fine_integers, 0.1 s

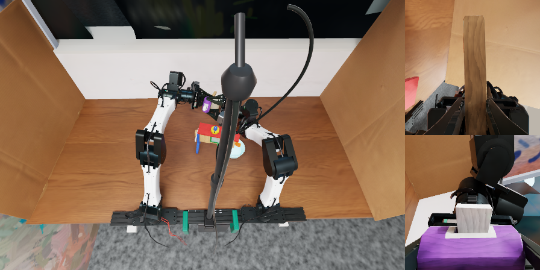R 407 1 333, 16 98 15, 17 -17 97, 64. L 463 -18 317, 6 -97 -22, 22 -20 95, 13. Camera -184 42 995, 55 -2 -84, -2 -100 1
40695,97,33343,-3632,-20002,-23569,6394,46308,-1789,31730,17764,2389,-1099,1341

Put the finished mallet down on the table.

39844,579,33475,-3149,-20060,-23331,4932,47216,-1899,31118,17931,2295,-805,0
